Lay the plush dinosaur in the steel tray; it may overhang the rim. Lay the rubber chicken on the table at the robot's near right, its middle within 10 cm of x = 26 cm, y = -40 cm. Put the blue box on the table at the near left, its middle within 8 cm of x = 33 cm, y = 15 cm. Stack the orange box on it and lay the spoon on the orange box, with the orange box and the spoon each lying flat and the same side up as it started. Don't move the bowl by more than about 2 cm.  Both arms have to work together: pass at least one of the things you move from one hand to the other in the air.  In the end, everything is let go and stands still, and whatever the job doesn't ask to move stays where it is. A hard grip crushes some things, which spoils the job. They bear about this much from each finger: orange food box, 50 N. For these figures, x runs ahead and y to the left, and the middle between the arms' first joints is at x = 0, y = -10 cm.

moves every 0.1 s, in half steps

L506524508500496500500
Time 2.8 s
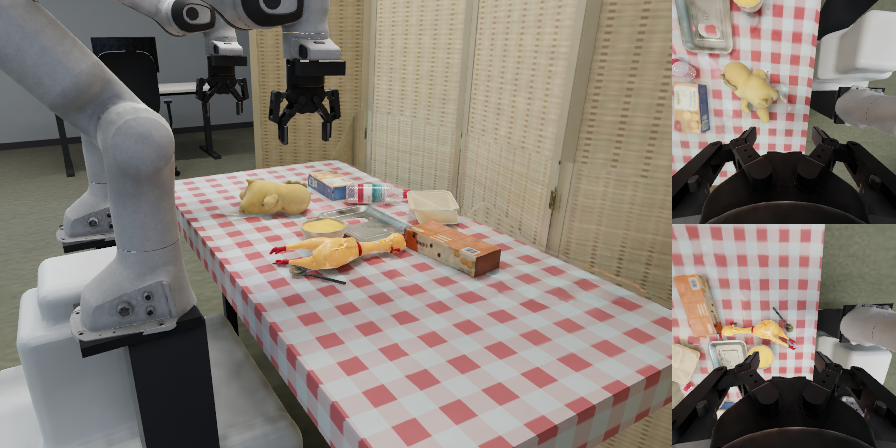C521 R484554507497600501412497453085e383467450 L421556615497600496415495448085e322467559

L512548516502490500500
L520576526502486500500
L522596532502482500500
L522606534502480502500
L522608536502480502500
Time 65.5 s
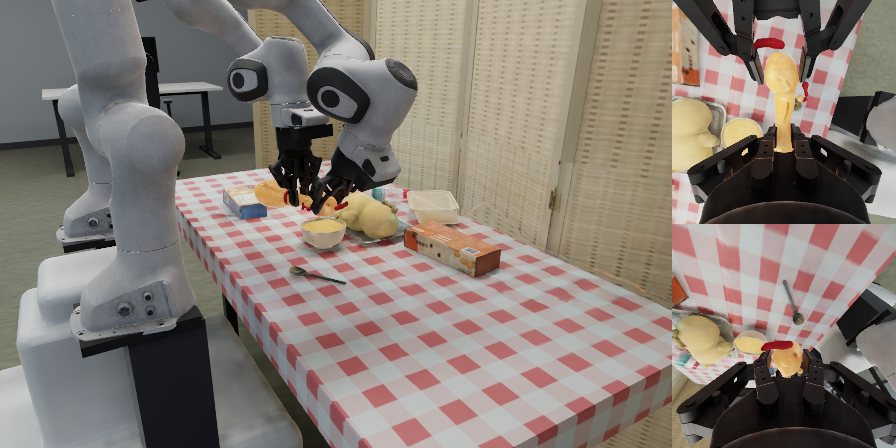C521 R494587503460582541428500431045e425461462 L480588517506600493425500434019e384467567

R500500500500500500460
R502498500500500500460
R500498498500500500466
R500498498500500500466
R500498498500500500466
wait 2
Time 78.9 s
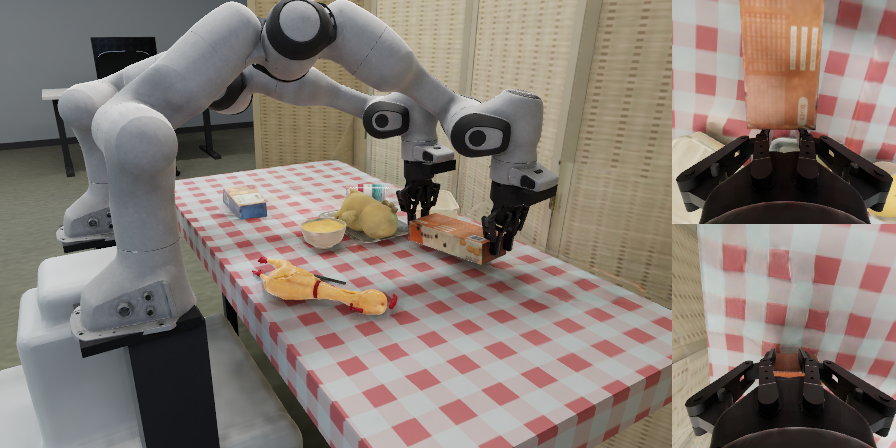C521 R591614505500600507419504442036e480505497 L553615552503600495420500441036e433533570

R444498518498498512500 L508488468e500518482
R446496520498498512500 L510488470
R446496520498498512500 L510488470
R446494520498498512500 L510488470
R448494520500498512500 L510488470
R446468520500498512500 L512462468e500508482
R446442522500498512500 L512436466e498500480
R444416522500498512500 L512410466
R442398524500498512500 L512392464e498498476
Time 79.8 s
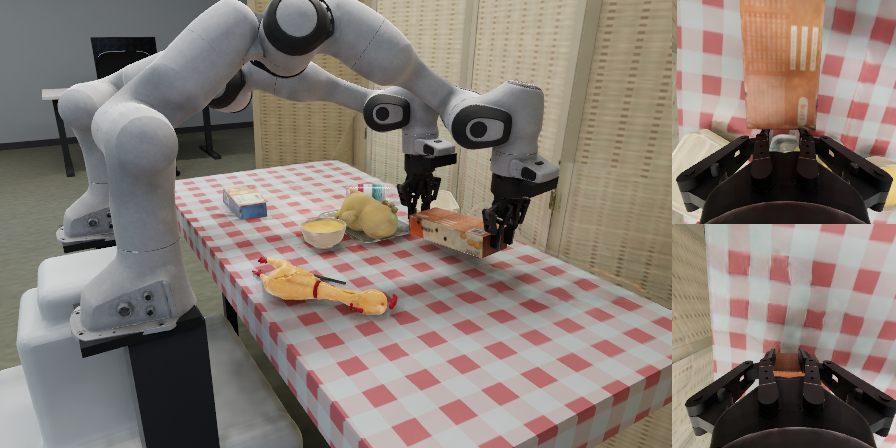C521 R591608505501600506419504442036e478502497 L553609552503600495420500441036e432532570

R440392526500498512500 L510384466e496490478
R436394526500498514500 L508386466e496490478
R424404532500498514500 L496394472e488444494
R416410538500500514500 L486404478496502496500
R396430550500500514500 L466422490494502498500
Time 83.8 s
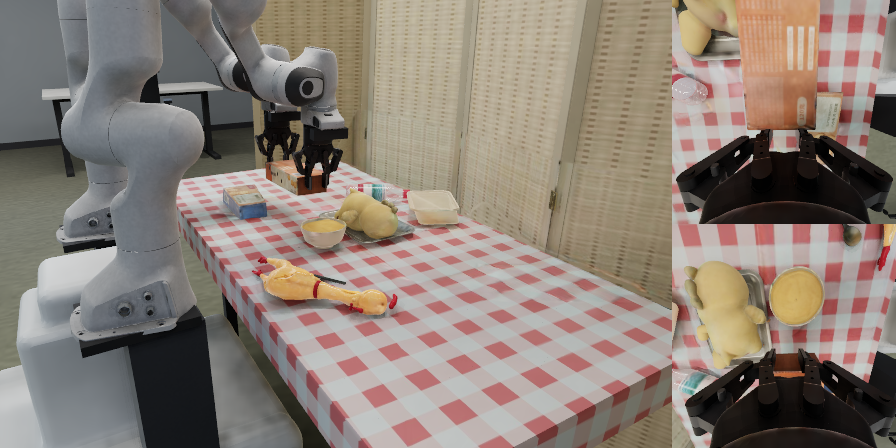C521 R486595571495600505409498458036e428465492 L456594622499600496410497456036e370462584

R376492570506502498500 L456496512494506490500
R378490572506502498500 L456496512494506490500
R378490572506502496500 L454498512494506490500
R380490574506502496500 L454498512494506490500
R380492574506502496500 L454498514494506490500
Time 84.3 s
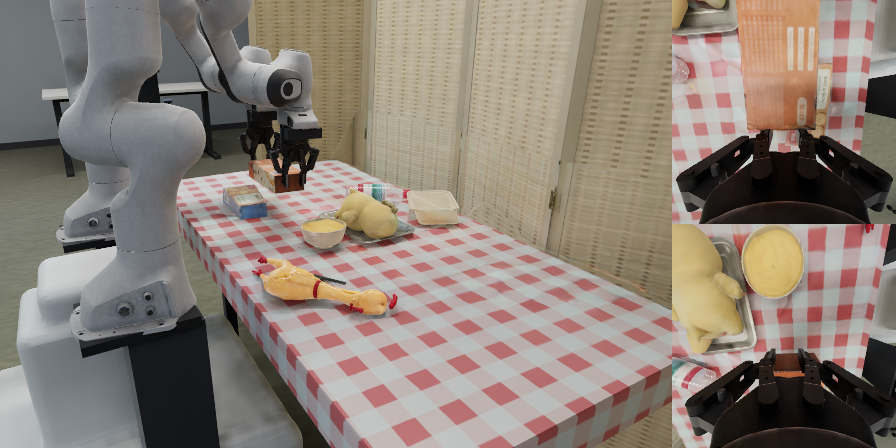C521 R470596580495600505408497460036e425465494 L442595632499600496409498458036e365461584

R382494576506502496500 L456500514492506490500
R384496578506502496500 L456500514494506492500
R386500578506502496500 L456502514494506492500
R388502582506502496500 L456504516494506492500
R392510582506502496500 L458512516494506492500
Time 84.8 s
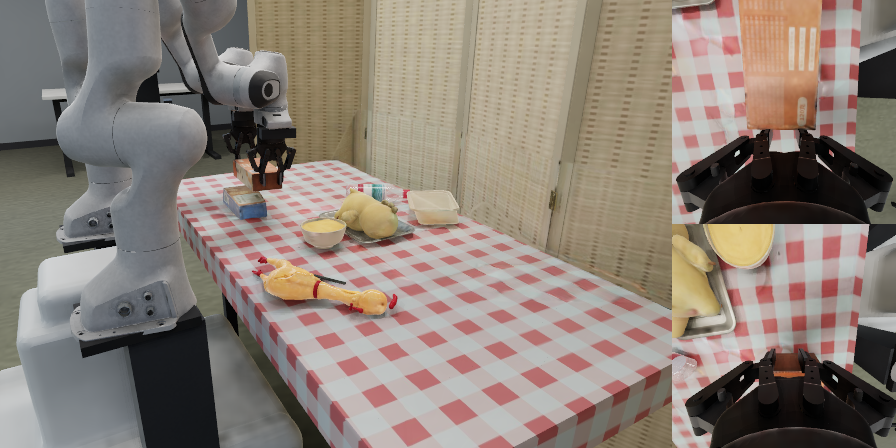C521 R454597588495600505407497463036e422466497 L429597641500600495408498461036e361461584

R396520584506502496500 L460522516496504492500
R414540576506500496500 L474542506496504494500
R430556568506498496500 L488560496496504494500
R450554556506498496500 L506562484494502496500
R462544550506498496500 L518560478494502496500
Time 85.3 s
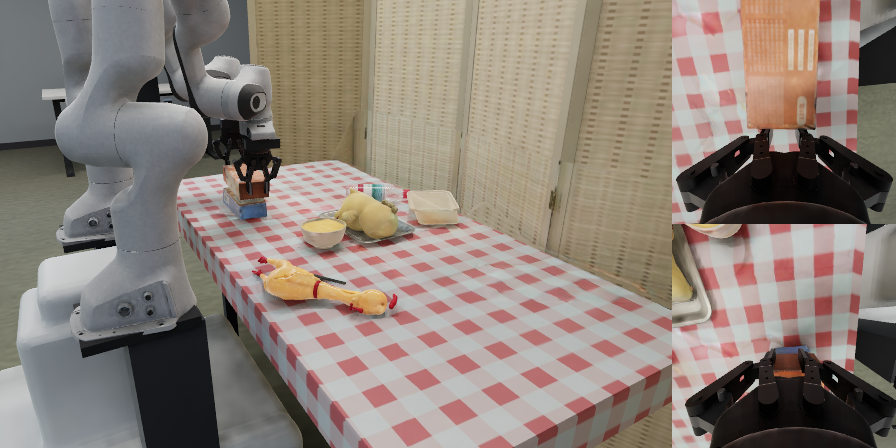C521 R445606593496600504406498465036e421469504 L420603647502600496407500463036e362461587

R466528546508498498500 L524548476492500498500
R468516546508498498500 L524540476494500498500
R466502546510498498500 L526526476494500498500
R466496544510498500500 L526518476494502496500
R472494532510498500500 L522514488494502496500
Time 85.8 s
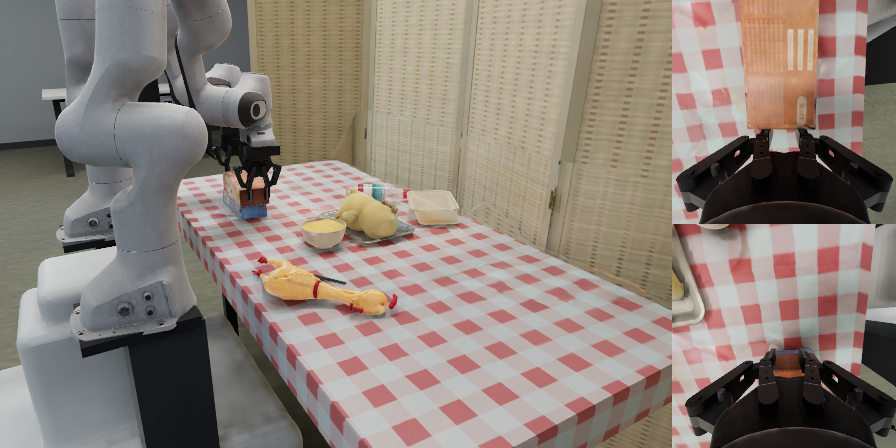C521 R445610593497600503406498465036e421471507 L420608647502600496407500463036e365462590

R478494518510498500500 L516512500494502496500
R480494508510498500500 L512512510494500498500
R484496498508498498500 L510512518494500498500
R486496490508496498500 L508512522494500498500
R484494488506496500500 L508512522494500498500
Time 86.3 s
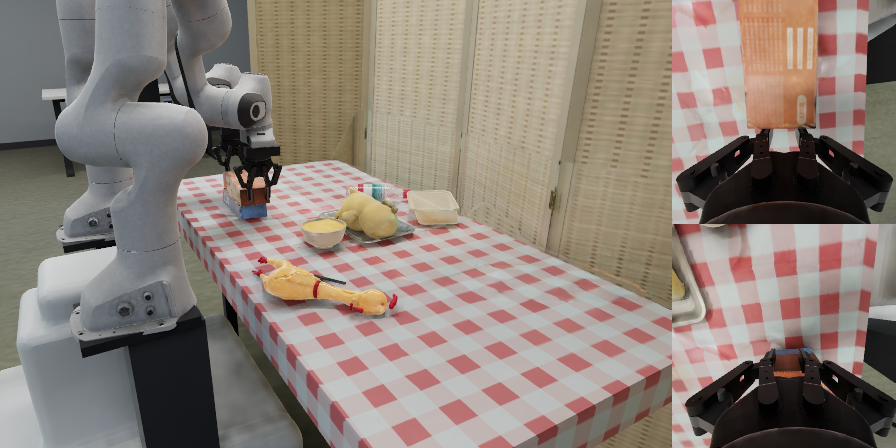C521 R446610594497600505406499466036e421471507 L420608648502600495407500463036e366462591

R486494482506496500500 L506512524
R488494476 L504510528
R488494470 L502508532
R490494466502494500500 L500506536
R488492464502494500500 L500504536
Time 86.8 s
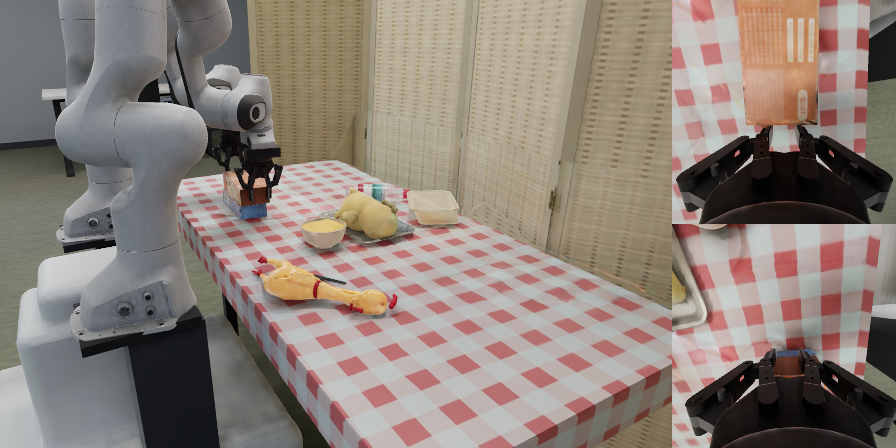C521 R447611593498600507406500467036e422471507 L419609650502600495407500463036e366463592

R488492466500492502500 L502504532
R486492470500492502500 L504504526
R484492474500492502500 L506504520
R482492476500492500500 L506504518
R482492476500492500500 L506504518
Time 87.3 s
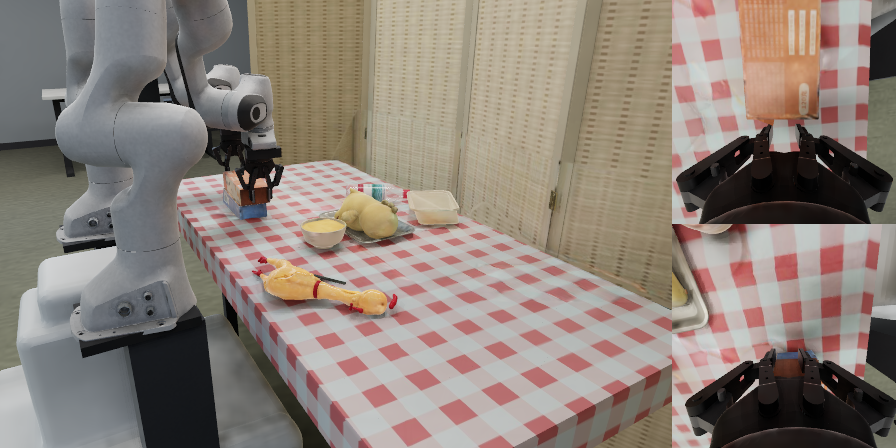C521 R447611592498600507406500467036e422470506 L419609652503600494407501463036e367463593

R482492476500492500500 L506504516
R484492478502494500500 L504504512
R490492484 L504502506
R498496490
R502498496 L502500496
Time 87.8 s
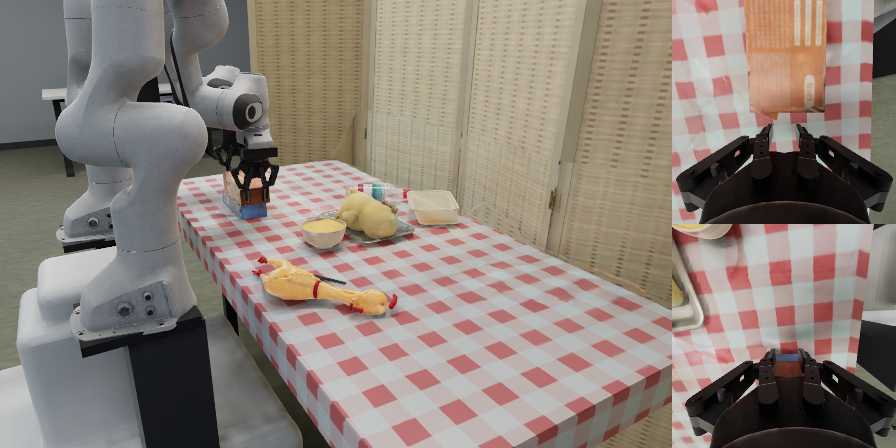C521 R444609588497600507407500464036e421469503 L419610654503600493407500463036e369464595

R504502502 L500498496
R504504504 L500498494
R502504504 L500498496
R500504504 L500498496
R500504504 L498498496
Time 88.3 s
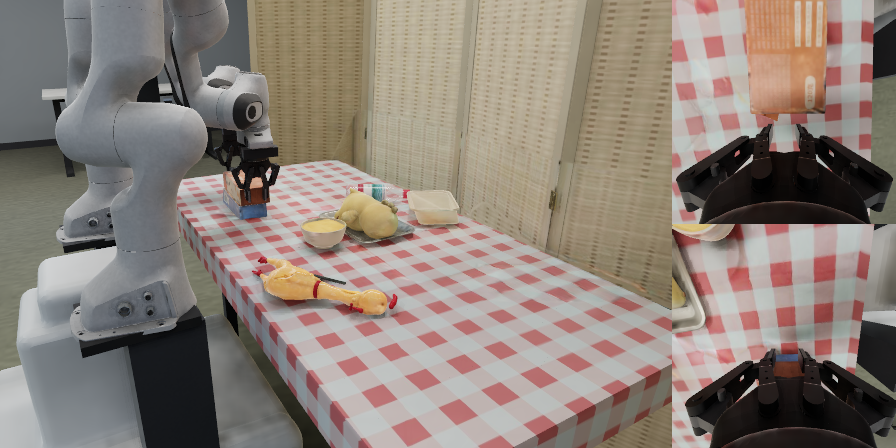C521 R445609588497600508407500464036e421468503 L420610654503600493407500463036e369464595

R500504504 L498498498
R502504504 L498498498
R502504504 L498498498
R502504504 L498498498
R502504504 L498498496
R502504504 L498498496
R502502504 L498498498
R502500504 L500496498
R502498504 L500496500
